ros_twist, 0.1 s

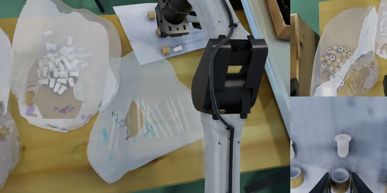R 549 -224 28, 20 6 -98, -97 -15 -21, 24. L 279 291 314, 50 0 -87, -1 -100 0, 98. Camera 9 -5 707, 44 -20 -88, -9 -98 18

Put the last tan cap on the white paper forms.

right_twist: {linear: {x: -0.009, y: -0.001, z: -0.004}, angular: {x: 0.00, y: 0.00, z: 0.00}}
right_gripper: {position: 0.033}
left_twist: {linear: {x: 0.000, y: 0.000, z: 0.000}, angular: {x: 0.00, y: 0.00, z: 0.00}}
left_gripper: {position: 0.098}
